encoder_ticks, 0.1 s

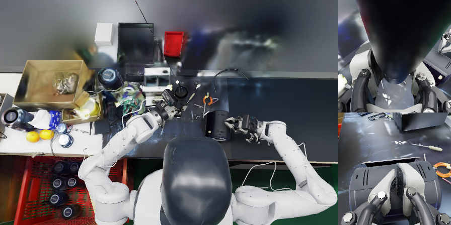R joints -57 -12 41 -94 -51 -54 -30, 378 -233 134, 24 95 -18, 97 -24 1, 0. L joints 57 -58 -58 -128 41 2 -41, 431 -15 295, 60 -78 -16, -79 -61 3, 34. Camera 79 44 1219, 30 1 -95, 2 -100 -1
1400,1917,2510,980,1472,1432,1704,0,2695,1383,1388,597,2513,2075,1577,34

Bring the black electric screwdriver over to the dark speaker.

1399,1917,2509,979,1471,1432,1706,0,2708,1410,1358,603,2528,2069,1601,0
